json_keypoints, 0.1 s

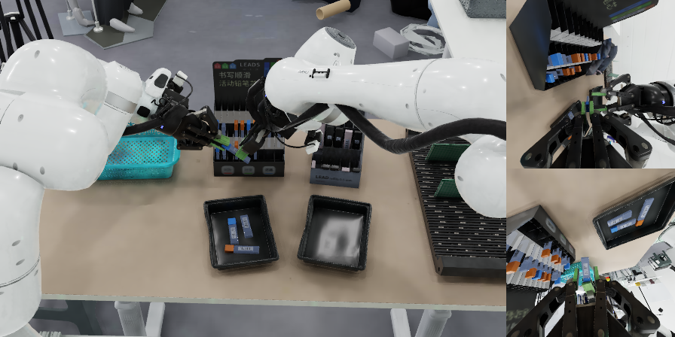R 565 100 137, 5 53 -85, -97 23 8, 29. L 577 149 144, 5 -83 -55, -7 -55 83, 6. Camera -405 53 968, 74 2 -68, 3 -100 0
{"right": {"points": [558.5, 36.5, 239.0, 588.9, 94.0, 135.2, 541.2, 105.2, 139.1]}, "left": {"points": [570.6, 248.9, 209.8, 576.1, 141.7, 154.6, 577.9, 156.1, 132.9]}}

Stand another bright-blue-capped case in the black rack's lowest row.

{"right": {"points": [550.9, 18.4, 260.9, 581.4, 75.7, 156.9, 533.3, 87.0, 160.9]}, "left": {"points": [571.1, 242.0, 228.9, 582.2, 147.6, 155.0, 583.5, 161.2, 140.5]}}
